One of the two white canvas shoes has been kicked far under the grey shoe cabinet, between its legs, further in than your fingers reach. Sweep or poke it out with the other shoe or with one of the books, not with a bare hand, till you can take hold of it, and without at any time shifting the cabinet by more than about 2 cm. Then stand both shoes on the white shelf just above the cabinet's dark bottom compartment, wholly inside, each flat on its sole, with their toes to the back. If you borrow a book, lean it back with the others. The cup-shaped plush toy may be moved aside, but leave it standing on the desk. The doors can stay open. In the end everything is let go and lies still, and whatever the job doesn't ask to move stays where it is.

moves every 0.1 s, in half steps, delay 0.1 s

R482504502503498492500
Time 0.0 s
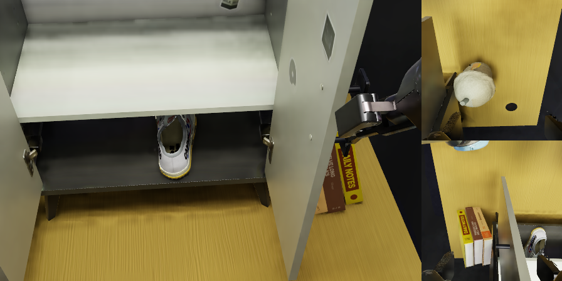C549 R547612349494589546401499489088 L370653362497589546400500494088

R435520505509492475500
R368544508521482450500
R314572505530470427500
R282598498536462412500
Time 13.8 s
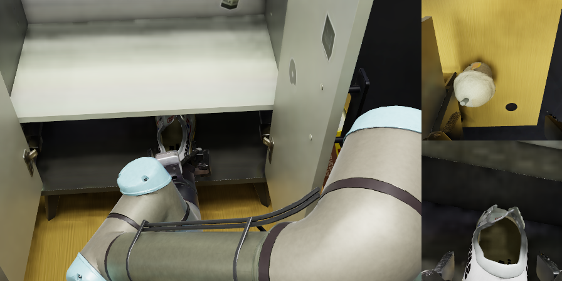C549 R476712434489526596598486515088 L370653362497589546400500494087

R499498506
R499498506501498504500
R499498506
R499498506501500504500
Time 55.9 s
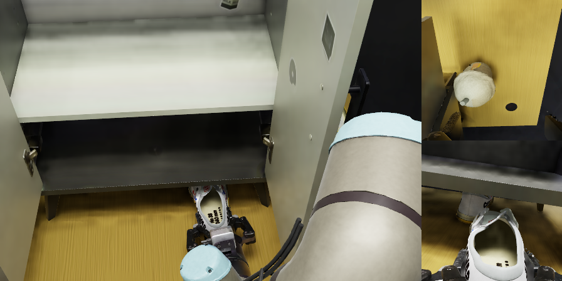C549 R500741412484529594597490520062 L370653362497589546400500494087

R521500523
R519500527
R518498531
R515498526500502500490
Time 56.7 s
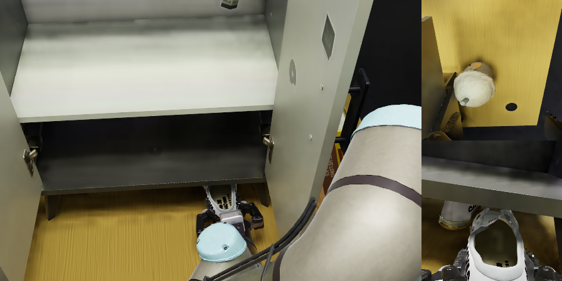C549 R503741421485529595598490519062 L370653362497589546400500494087

R494500531500498500490
R492500531
R491500533
R492502529
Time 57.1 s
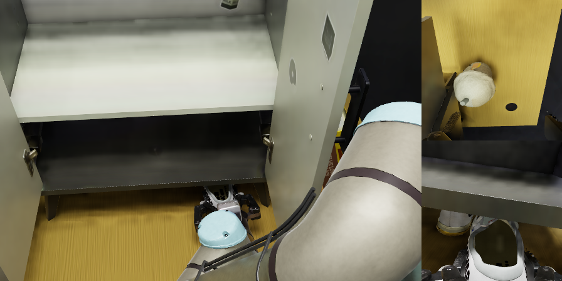C549 R501741427484529594598490520062 L370653362497589546400500494087

R487502518500494500490
R479502509500488500490
R475500494500484500490
R476500485500484500490
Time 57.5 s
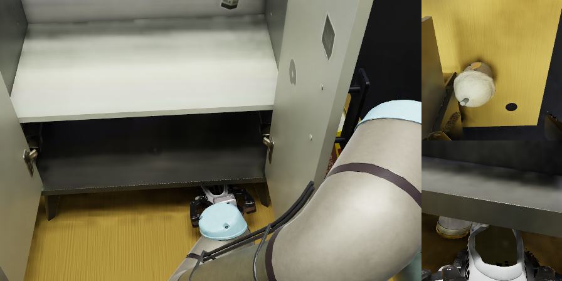C549 R498741429480529594596490524062 L370653362497589546400500494087

R481500479500486500490
R479500479500486500490
R477500479500484500490
R476500483500486500490
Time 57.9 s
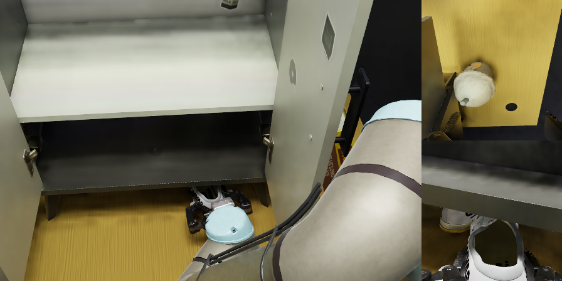C549 R494742425470529591593490534062 L370653362497589546400500494087

R476498483500486500490
R476498485500488500490
R472498480500486500490
R478500485500490500490
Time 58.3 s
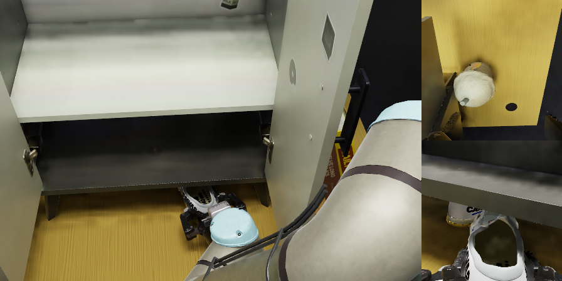C549 R490741423463529588591490541062 L370653362497589546400500494087

R478500485500490500490
R476500485500490500490
R470500480500488500490
R476500483500490500490
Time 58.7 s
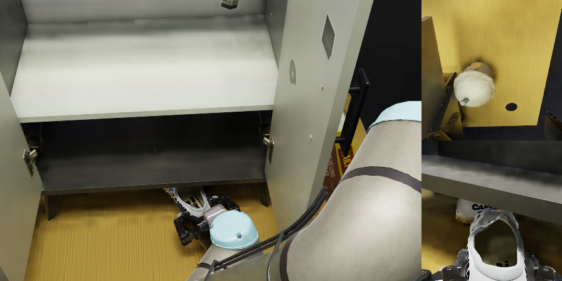C549 R486742420457529586588490547062 L370653362497589546400500494087

R485498480
R491498475
R492498469502502500490
R492498469
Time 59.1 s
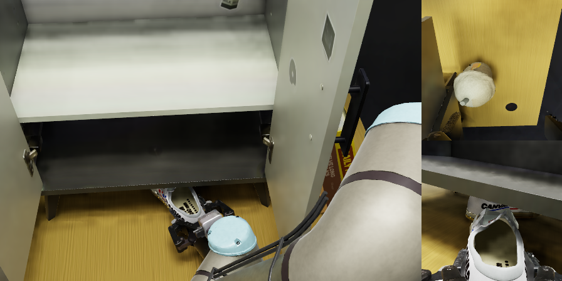C549 R483741415455529584586489550062 L370653362497589546400500494087

R492498469
R496498469502504502490
R498498469
R498498469502506502490
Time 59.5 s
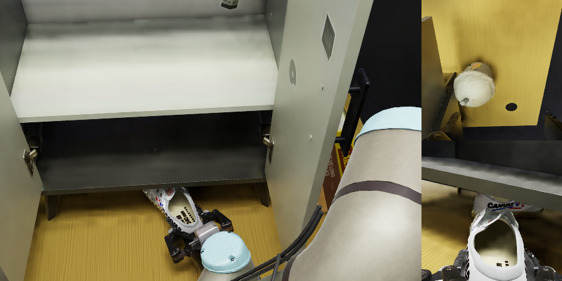C549 R482741409456528586587489548062 L370653362497589546400500494087

R496498469
R496498467502504500490
R500498472502504500490
R494498473
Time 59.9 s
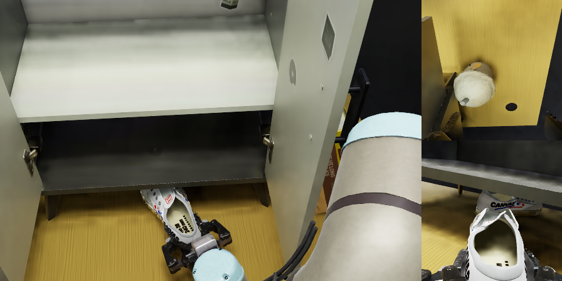C549 R481741404458527587588489546062 L370653362497589546400500494087

R487498476502506502490
R481498473
R481500475502506500490
R481500475
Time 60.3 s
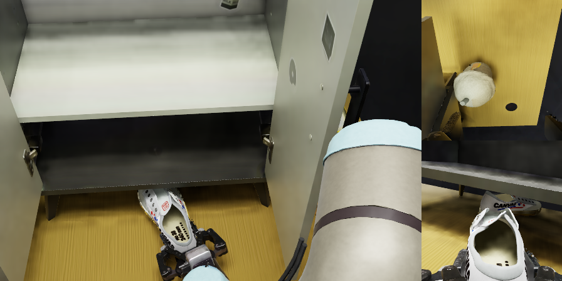C549 R479740399460526588589489543062 L370653362497589546400500494087

R485500480502504500490
R482498485
R475500491502504502490
R469500492
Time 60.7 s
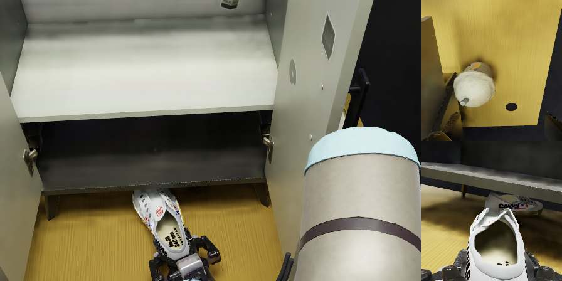C549 R475740395462524589590489541062 L370653362497589546400500494087

R469500490502504502490
R469498490
R473500492502504500490
R473500492
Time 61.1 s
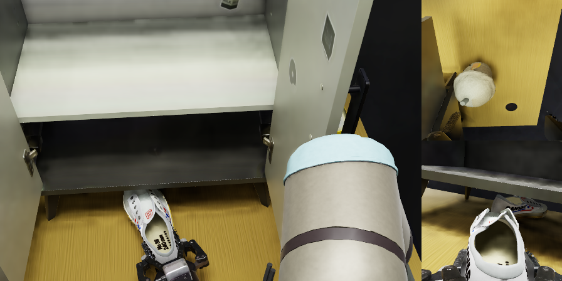C549 R469740393464523590591490540062 L370653362497589546400500494087

R471500492
R469500492502502500490
R469500494
R469500494502504500490
